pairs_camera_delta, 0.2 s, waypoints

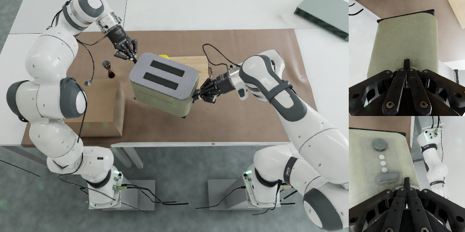R 89 -78 953, -80 36 47, -1 78 -62, 0. L -174 -243 1029, 53 76 38, 66 -65 38, 0. Camera 1131, -2 -43 -90

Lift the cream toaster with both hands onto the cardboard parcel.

R: position x=-38 y=-55 z=-65 rotation rx=+0.6 ry=-3.7 rz=+3.3 | L: position x=+14 y=+3 z=-77 rotation rx=-2.7 ry=+4.0 rz=+0.7 grip=-1
